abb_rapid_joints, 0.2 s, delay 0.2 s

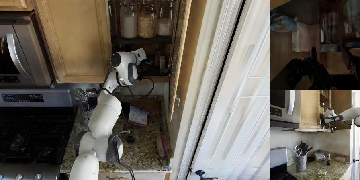R joints -15 42 -3 -45 -24 145 30, 876 -287 598, 74 -49 -46, 55 84 0, 50. Camera -247 -249 1290, 77 3 -64, 4 -100 0
MoveAbsJ [-14.5,41.6,-2.9,-44.6,-23.8,144.9,29.8], vmax, fine, tool0;
g_MoveTo 49.9;

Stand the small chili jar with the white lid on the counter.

MoveAbsJ [-14.5,41.7,-2.8,-44.4,-23.8,144.9,29.8], vmax, fine, tool0;
g_MoveTo 45.6;
